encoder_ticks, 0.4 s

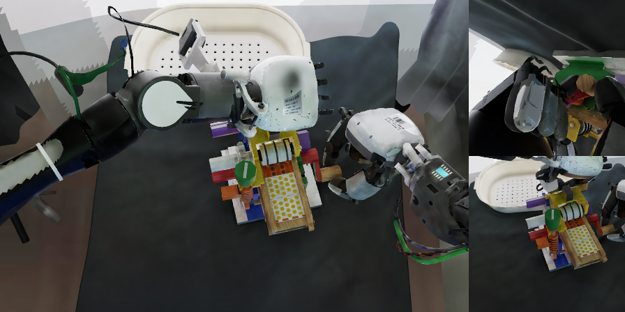R joints -40 -57 62 17 24 -51, 440 -96 59, -21 67 -72, -95 -30 -1, 17, tips 16 96 79, 17 52 83, 20 76 14, 36 76 4, 53 77 -6. L joints 5 -77 73 139 -29 -40, 495 8 148, -16 -13 -98, 33 -94 7, 0, tips 43 -81 56, 37 -55 60, 22 -65 6, 36 -66 -10, 51 -64 -22. Camera 148 15 843, 36 5 -93, 8 -100 -2
1590,1397,2754,2236,2317,1467,17,16,96,79,17,52,83,20,76,14,36,76,4,53,77,-6,2104,1170,2875,3625,1722,1595,0,43,-81,56,37,-55,60,22,-65,6,36,-66,-10,51,-64,-22

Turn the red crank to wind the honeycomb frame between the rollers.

1613,1433,2722,2244,2299,1461,0,16,96,79,17,52,83,20,76,14,36,76,4,53,77,-6,2129,1170,2872,3634,1694,1583,0,43,-82,56,36,-55,59,22,-65,6,36,-66,-10,51,-64,-22
